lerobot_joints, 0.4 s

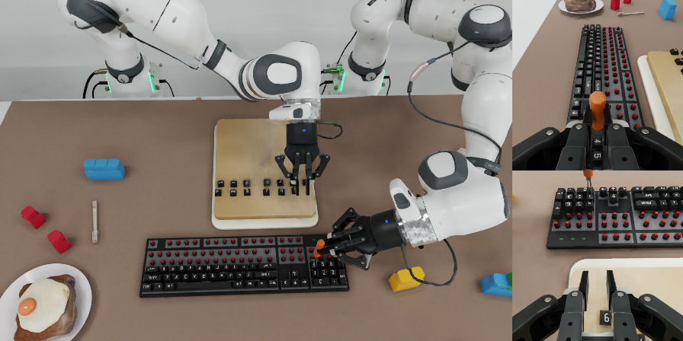R joints 8 42 53 -100 -97 119 110, 549 118 83, 75 0 -66, -1 -100 -1, 22. L joints 38 78 -80 -83 21 128 74, 719 139 122, 0 -85 -53, -100 0 1, 14. Camera 1059 -31 876, -58 4 -81, 4 100 2
{"right_j1.pos": 8.4, "right_j2.pos": 42.5, "right_j3.pos": 52.8, "right_j4.pos": -100.4, "right_j5.pos": -97.4, "right_j6.pos": 119.3, "right_j7.pos": 109.7, "right_grip.pos": 25, "left_j1.pos": 38.1, "left_j2.pos": 78.0, "left_j3.pos": -80.2, "left_j4.pos": -83.4, "left_j5.pos": 20.8, "left_j6.pos": 127.7, "left_j7.pos": 74.4, "left_grip.pos": 15}

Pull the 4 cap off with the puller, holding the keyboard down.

{"right_j1.pos": 12.8, "right_j2.pos": 50.6, "right_j3.pos": 50.2, "right_j4.pos": -86.2, "right_j5.pos": -97.1, "right_j6.pos": 119.1, "right_j7.pos": 101.1, "right_grip.pos": 25, "left_j1.pos": 38.0, "left_j2.pos": 78.3, "left_j3.pos": -79.9, "left_j4.pos": -83.5, "left_j5.pos": 21.0, "left_j6.pos": 128.0, "left_j7.pos": 74.7, "left_grip.pos": 0}
